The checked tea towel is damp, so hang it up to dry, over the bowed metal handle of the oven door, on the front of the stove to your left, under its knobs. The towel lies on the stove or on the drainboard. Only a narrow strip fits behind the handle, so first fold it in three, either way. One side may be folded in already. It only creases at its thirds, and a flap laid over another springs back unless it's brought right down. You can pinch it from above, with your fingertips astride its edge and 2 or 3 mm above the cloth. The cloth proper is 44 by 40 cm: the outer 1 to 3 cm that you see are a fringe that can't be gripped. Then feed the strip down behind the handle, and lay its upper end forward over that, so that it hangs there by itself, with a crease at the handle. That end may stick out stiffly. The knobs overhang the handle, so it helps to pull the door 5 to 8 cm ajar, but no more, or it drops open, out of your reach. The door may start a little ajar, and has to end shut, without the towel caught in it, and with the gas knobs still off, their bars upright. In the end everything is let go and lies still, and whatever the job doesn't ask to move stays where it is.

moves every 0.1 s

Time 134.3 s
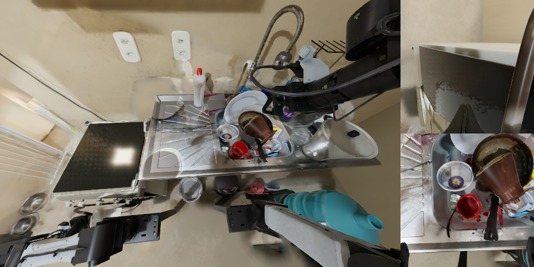C558 R563562308495589546600501508098 L329731233475578557490439579000

L488472533507502501500
L487471533507502501500
L487472532507502501500
L487472531507502501500
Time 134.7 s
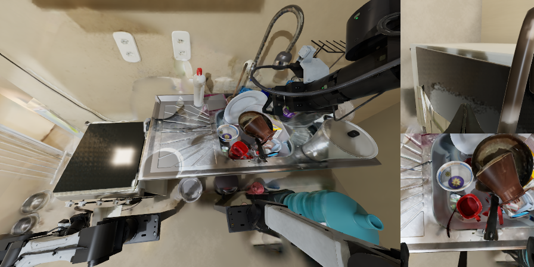C558 R563562308495589546600501508098 L329730235475578557490439579000

L488473532507503500500
L487473532507503500500
L487473531507503500500
L487473532507502501500
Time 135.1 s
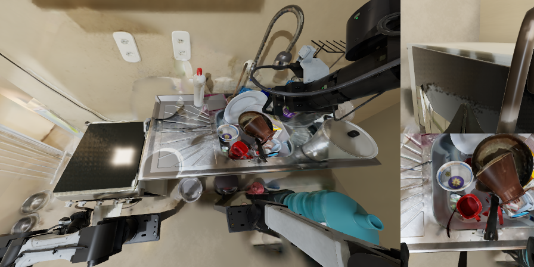C558 R563562308495589546600501508098 L329729238475578557490439579000

L487473532507502501500
L487473531507502501500
L487473531506502501500
L486473530506502501500
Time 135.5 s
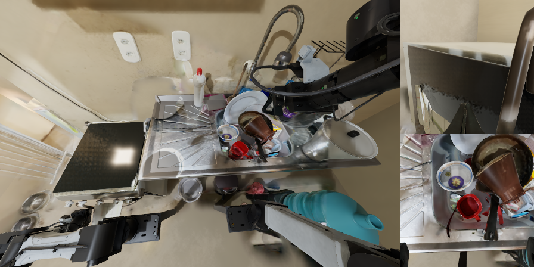C558 R563562308495589546600501508098 L329729241476578558490439578000

L486473529506502502500
L486473529506502502500
L486473529506502502500
L486473528506502502500
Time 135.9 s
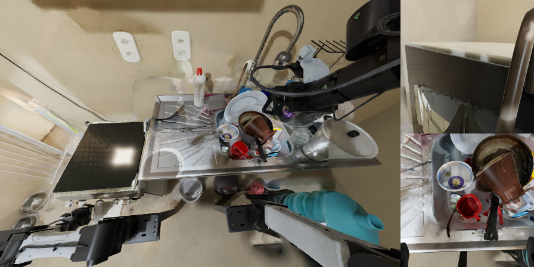C558 R563562308495589546600501508098 L328728243476578558489439578000

L485472531506503502500
L485472534506503503500
L485471536506504503500
L500500500500500500500
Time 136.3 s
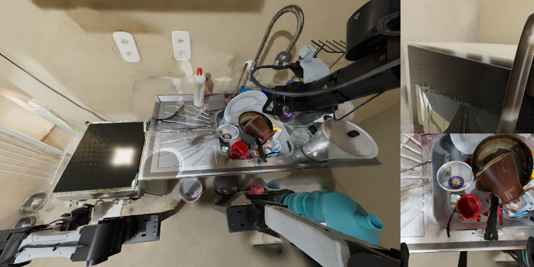C558 R563562308495589546600501508098 L328728242475579556487440579000

hold
L499499503
L501499503
L503500503
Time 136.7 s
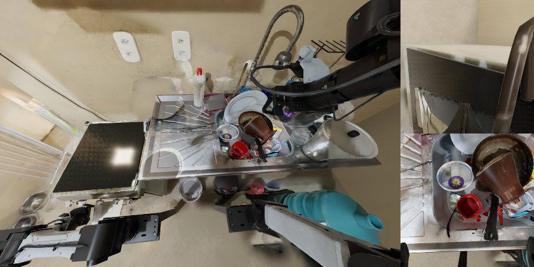C558 R563562308495589546600501508098 L327728242474579556488440579000

L504501503
L505502503
L504497492502501499500
L504492481504503500500
L504477466507505499540
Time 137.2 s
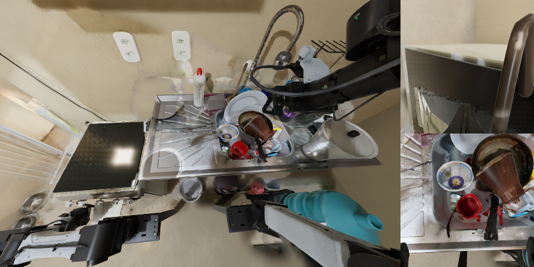C558 R563562308495589546600501508098 L327727241475577559491438578007

L503464451508506498540
L503450446507507495540
L503437450506508493531
L504424459503510492524
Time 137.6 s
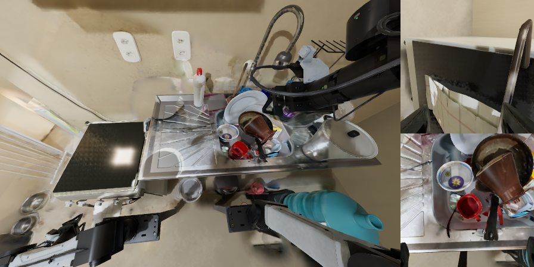C558 R563562308495589546600501508098 L330718225481574564490433574065

L506416463501511492509
L505433476500509494500
L510441477498508493500
L517448477496507491500
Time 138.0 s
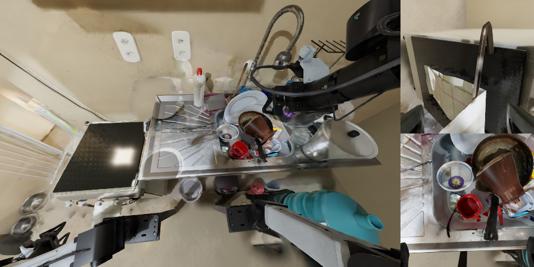C558 R563562308495589546600501508098 L329701218488574566495433574069

L520455479496506490500
L516459479495504491500
L512469484496503493500
L512478489497502494500
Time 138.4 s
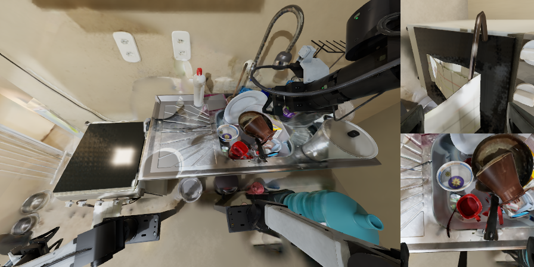C558 R563562308495589546600501508098 L331693214493576565495434575069

L511484492498501494500
L509485492498501495500
L507485492498500496500
L506485491497500496500
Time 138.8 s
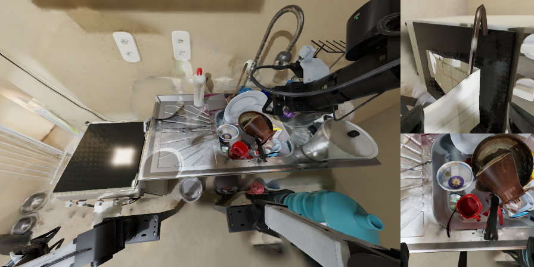C558 R563562308495589546600501508098 L333693214496576565495435576069

L504486492498500497500
L501489494
L501494497
hold
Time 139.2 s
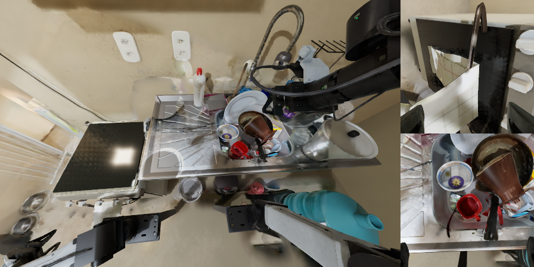C558 R563562308495589546600501508098 L333689212497577564493436577069

L501501502
hold
hold
hold
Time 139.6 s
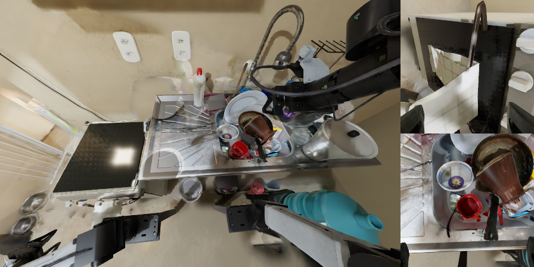C558 R563562308495589546600501508098 L333689212498577564493436577069

hold
hold
hold
hold
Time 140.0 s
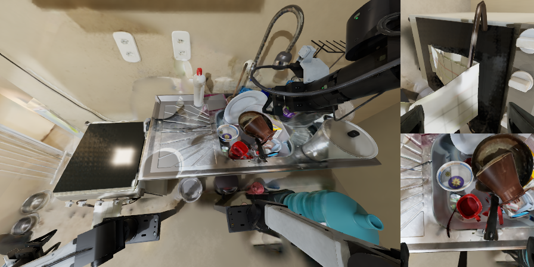C558 R563562308495589546600501508098 L333689212498577564493436577069

hold
hold
hold
hold
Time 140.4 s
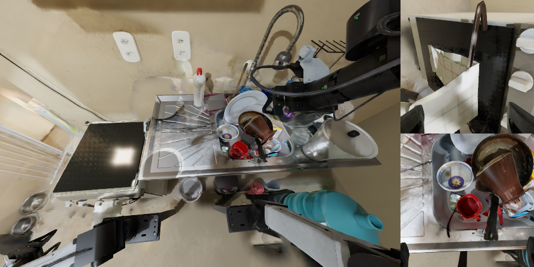C558 R563562308495589546600501508098 L333689212498577564493436577069

done
